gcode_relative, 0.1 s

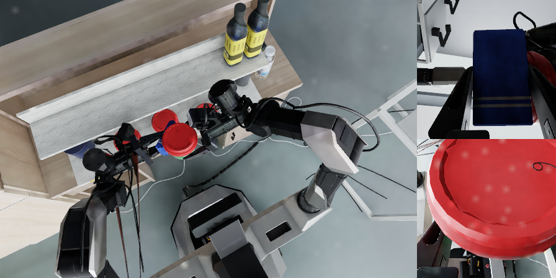R 306 -22 406, 8 92 -38, 97 -15 -17, 75. L 350 20 389, -1 -100 5, 24 5 97, 49. Camera 99 14 1117, 25 -14 -96, -48 -88 0

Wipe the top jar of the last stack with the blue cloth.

T1 G91 G1 X0.0 Y0.0 Z0.0 A0.0 B0.0 C0.0 S57.7
T2 G91 G1 X-3.3 Y0.7 Z-0.7 A0.2 B-0.3 C1.4 S32.2
